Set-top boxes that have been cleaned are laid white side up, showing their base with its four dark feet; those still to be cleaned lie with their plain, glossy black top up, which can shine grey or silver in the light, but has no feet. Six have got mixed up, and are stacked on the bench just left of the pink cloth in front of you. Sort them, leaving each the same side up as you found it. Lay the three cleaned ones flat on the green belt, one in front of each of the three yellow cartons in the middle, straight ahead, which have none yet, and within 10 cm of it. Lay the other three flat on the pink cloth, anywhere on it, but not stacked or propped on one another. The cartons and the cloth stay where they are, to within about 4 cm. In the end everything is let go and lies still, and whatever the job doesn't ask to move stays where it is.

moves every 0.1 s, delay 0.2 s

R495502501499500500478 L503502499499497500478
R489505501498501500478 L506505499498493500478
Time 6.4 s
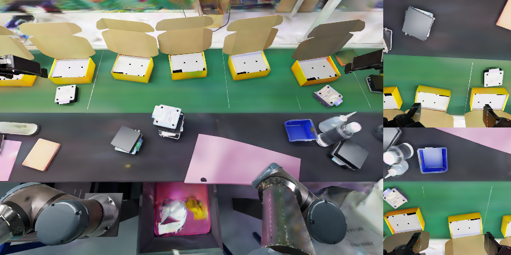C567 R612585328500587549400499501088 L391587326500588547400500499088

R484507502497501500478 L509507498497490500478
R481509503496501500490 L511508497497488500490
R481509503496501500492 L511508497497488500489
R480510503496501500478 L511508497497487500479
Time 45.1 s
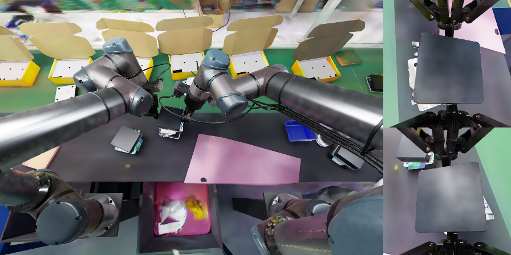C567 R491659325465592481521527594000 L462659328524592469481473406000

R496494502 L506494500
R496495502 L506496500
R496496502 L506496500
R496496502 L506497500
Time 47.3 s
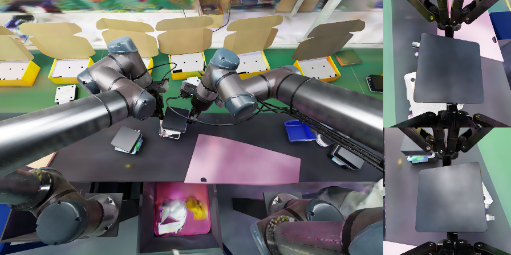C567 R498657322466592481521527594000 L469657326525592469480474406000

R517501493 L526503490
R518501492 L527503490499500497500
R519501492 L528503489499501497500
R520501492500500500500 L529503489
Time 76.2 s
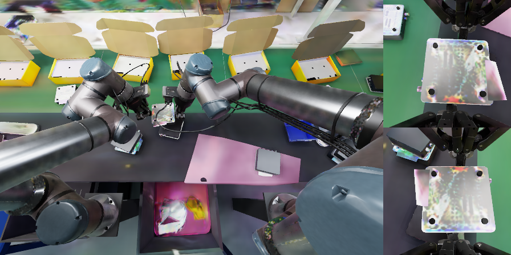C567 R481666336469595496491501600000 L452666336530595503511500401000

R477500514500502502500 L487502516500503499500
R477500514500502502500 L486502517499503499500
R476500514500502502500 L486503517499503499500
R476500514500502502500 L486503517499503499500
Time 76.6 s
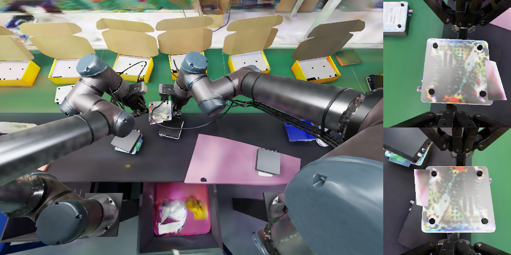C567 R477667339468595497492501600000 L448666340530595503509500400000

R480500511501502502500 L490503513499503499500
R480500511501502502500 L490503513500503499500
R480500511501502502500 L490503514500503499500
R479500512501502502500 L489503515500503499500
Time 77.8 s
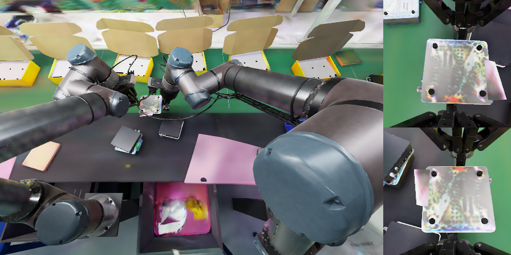C567 R465669349467594499498501600000 L436668351530596501502500400000

R479500512501502502500 L489504515500503499500
R478501513501502503500 L488504516500503499500
R477501514501502503500 L487505516500503499500
R477501514501502502500 L487505516499503499500
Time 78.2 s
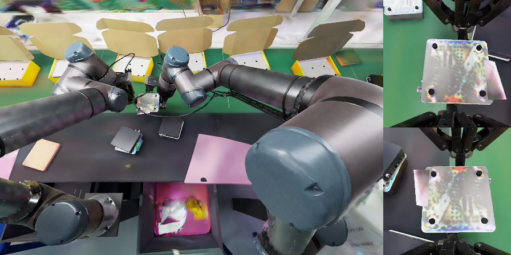C567 R461670351466594499500501600000 L432669354530596500501500400000

R476501514501502502500 L486505516499503499500
R476501514501503502500 L486505516499503499500
R480500512 L490504513
R480500512 L490504513
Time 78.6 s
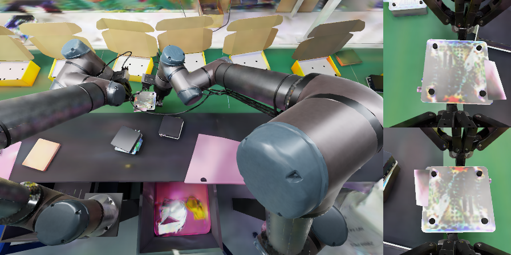C567 R457671355465594500502501600000 L428670358530596500498500400000

R480500512501502502500 L490505513499503499500
R479500513 L489505514499503499500
R478500514500502502500 L488505515499503499500
R477500514500502502500 L487506516499503499500
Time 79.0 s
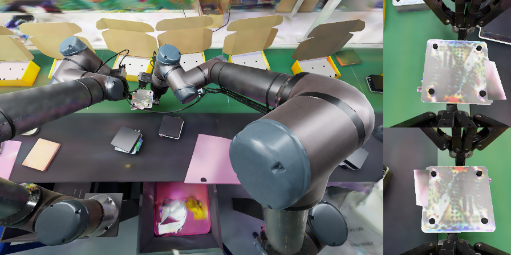C567 R453672357464593501504501600000 L424671362530596499497500400000

R477501514500502502500 L487506516499503499500
R477501514501502502500 L486506516500503499500
R476501514501502502500 L486506516500503499500
R480500512501502502500 L490505513
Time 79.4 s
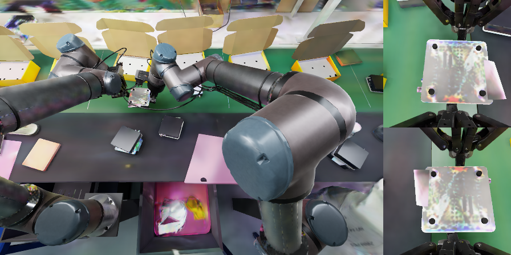C567 R448673361464593501506501600000 L420671365530596498495500400000

R480500512501502502500 L490505513
R480500512501502502500 L490506513499503499500
R479501513501502502500 L489507514499503499500
R478501514501502502500 L488507514499503499500
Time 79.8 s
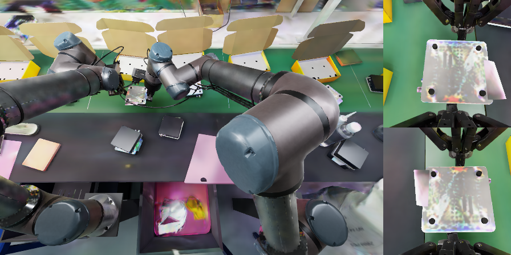C567 R444674364463593502508501600000 L416672369530596499493501400000

R477502514501502502500 L487507515499503499500
R477501514500502502500 L487507515499503499500
R477502514500503502500 L487508515499503499500
R477502514500503502500 L487508515499503499500
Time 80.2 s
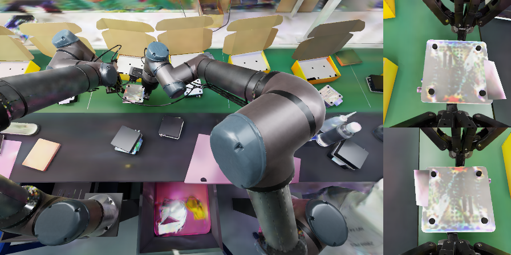C567 R440675367462593503510501600000 L412673373529596498491501400000

R480501512 L490507512
R481501512 L490507512
R480501512501502502500 L490508512499502499500
R479502513 L489509513499503499500
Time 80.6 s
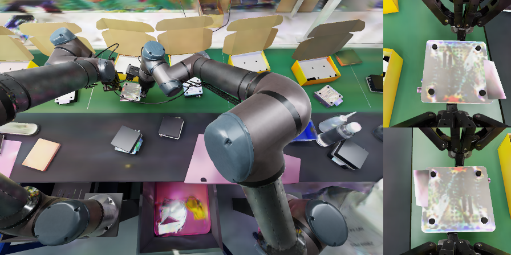C567 R436676370462592504512501599000 L408674376529596497489501401000

R478503513 L488509514499503499500
R478503514501502502500 L488510515499503499500
R478503514501502502500 L488510515499503499500
R478503513501502502500 L488510514499503499500
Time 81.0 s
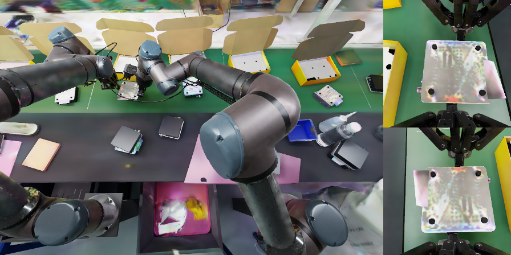C567 R432678373461592504514501599000 L404676380529596497487501401000

R482501510 L492508511
R484503509 L493510509
R486505508 L495512507
R488506507 L496513506
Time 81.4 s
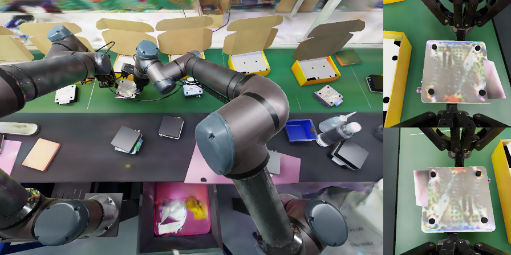C567 R428679376461592505515501599000 L400677383529595496485501401001

R488507507 L496514506
R489507506 L496514505
R490506506 L497513505
R491505505 L497512504
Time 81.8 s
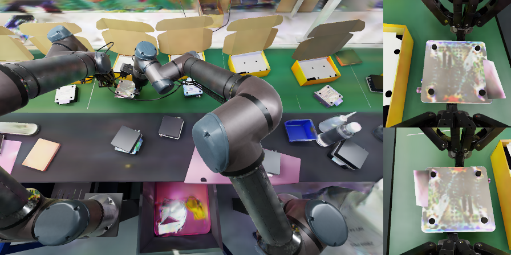C567 R426682378461592505516501599000 L398679385529595496485500401001

R491504505 L498512504
R492504505 L498511504
R493503504 L499510503
R493503504 L499510503
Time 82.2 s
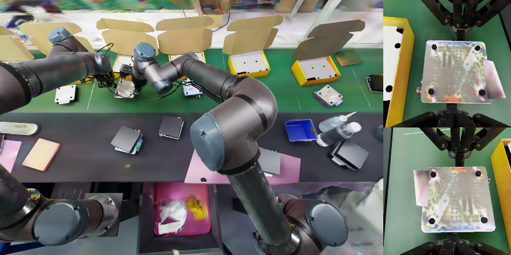C567 R424684379460592505515501599000 L397682386530595496485500401001

R494502503 L500509502
R494502503 L500508502
R495501503 L501508502
R495501503 L501507502
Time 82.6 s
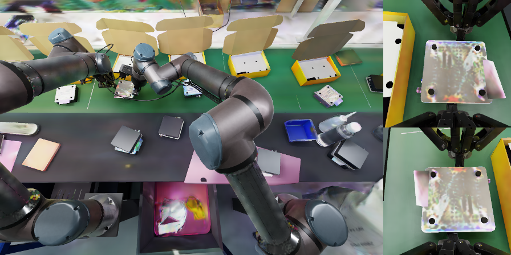C567 R423685380460592505515501599000 L396683387530595496485500401001

R496501502 L501507502
R496500502 L501507501
R496500502 L501507501
R496500502 L501507501
